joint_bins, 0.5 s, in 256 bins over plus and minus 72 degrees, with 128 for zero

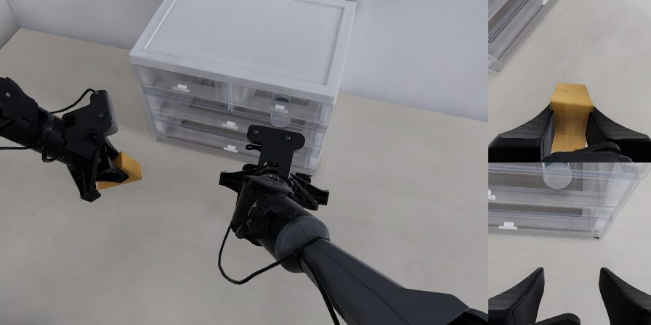R joints 40 110 -72 -51 36 81, 386 -31 112, 65 2 -76, 5 -100 2, 54. L joints 1 90 -53 -35 48 83, 324 227 128, 27 -41 -87, -83 -56 0, 25. Camera 33 -78 692, 53 16 -83, 28 -96 0

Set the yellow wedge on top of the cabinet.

134 149 107 128 132 132 140 123 126 109 137 137 99 53
